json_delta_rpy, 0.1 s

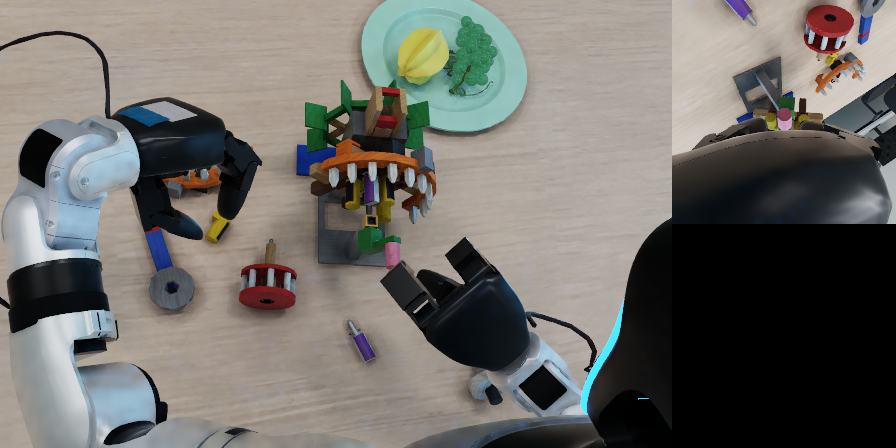R 225 7 137, 66 35 -67, 5 86 51, 28, tips -34 67 133, -35 101 126, -59 42 53. L 257 206 183, -50 -37 -78, 59 -81 0, 21, tips 24 69 118, 25 98 120, 54 44 49. Camera 6 210 728, 41 -20 -89, -6 -98 19

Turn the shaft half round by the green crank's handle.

{"right": {"grip": 0.27}, "left": {"grip": 0.27}}
